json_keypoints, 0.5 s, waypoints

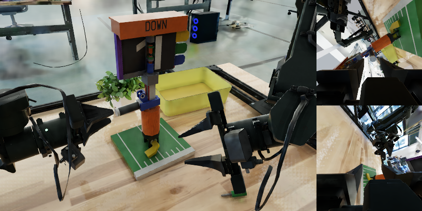R -123 -26 139, 50 79 -36, 60 -1 80, 44. L 29 84 149, 10 -99 -4, 52 8 -85, 36. Camera -391 168 452, 75 -37 -55, -45 -89 0
{"right": {"points": [-183.2, -121.0, 182.5, -142.6, -25.9, 113.8, -104.2, -26.9, 164.8]}, "left": {"points": [17.2, 203.1, 153.3, 44.0, 86.1, 124.8, 14.8, 81.4, 172.9]}}

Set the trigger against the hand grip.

{"right": {"points": [-285.6, -134.4, 161.9, -275.2, -44.1, 77.2, -215.2, -57.7, 94.2]}, "left": {"points": [17.0, 206.2, 152.8, 44.6, 89.4, 124.0, 14.9, 84.5, 173.1]}}
